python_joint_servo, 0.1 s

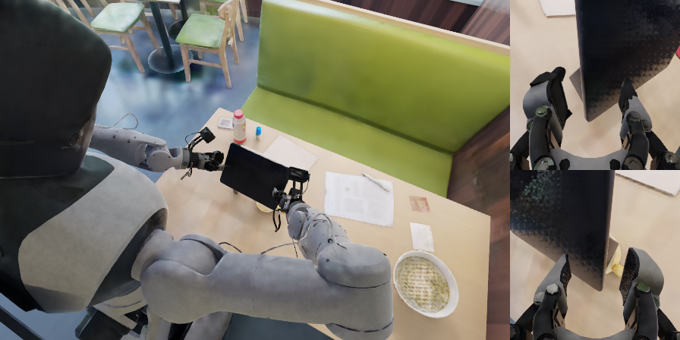R joints -118 29 77 -114 20 -14 -12, 393 -297 167, 57 52 -63, 39 -85 -36, 56. L joints 33 -53 -2 -111 2 31 -2, 401 -50 167, 56 -66 -50, -50 -75 43, 55. Camera -3 -379 993, 45 22 -86, 46 -89 1
right.servo_j([-2.066, 0.511, 1.350, -1.988, 0.350, -0.246, -0.215])
right.gripper.move(0.056)
left.servo_j([0.568, -0.923, -0.042, -1.934, 0.028, 0.541, -0.039])
left.gripper.move(0.055)

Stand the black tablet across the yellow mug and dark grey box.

right.servo_j([-1.909, 0.553, 1.181, -2.034, 0.344, -0.302, -0.237])
left.servo_j([0.570, -0.837, -0.043, -2.039, 0.026, 0.559, -0.039])
left.gripper.move(0.056)
